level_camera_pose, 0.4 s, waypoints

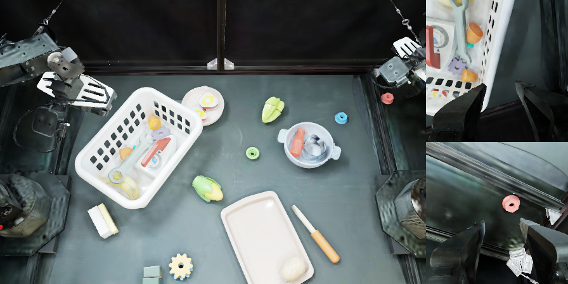R 476 757 526, 0 100 -1, -43 1 90, 42. L -270 671 412, 1 100 6, -95 -1 32, 35. Camera 851, -1 90 44, 100 1 0
R619689382500600499457501590042 L433668353501600506405499532035

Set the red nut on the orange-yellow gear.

R620691385500600500452500588041 L420671357500600506401499512036
